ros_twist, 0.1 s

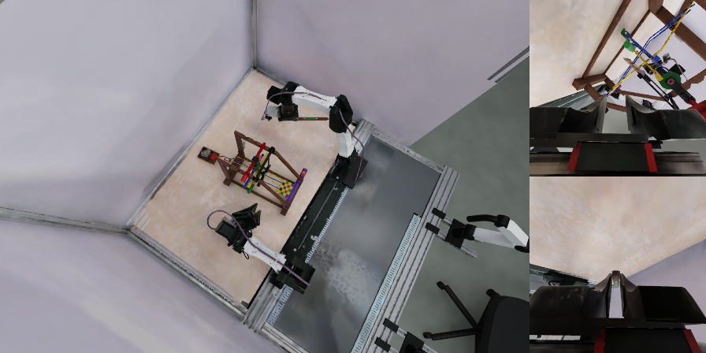R 349 -343 121, -6 -9 -99, 63 -77 4, 15. L 255 165 142, 26 -75 -60, 63 -34 70, 36. Camera 128 300 1298, 15 -24 -96, -84 -54 1

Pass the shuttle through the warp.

right_twist: {linear: {x: 0.004, y: -0.001, z: 0.011}, angular: {x: 0.12, y: -0.17, z: -0.69}}
right_gripper: {position: 0.000}
left_twist: {linear: {x: 0.020, y: -0.008, z: -0.010}, angular: {x: -0.01, y: 0.63, z: 0.38}}
left_gripper: {position: 0.036}
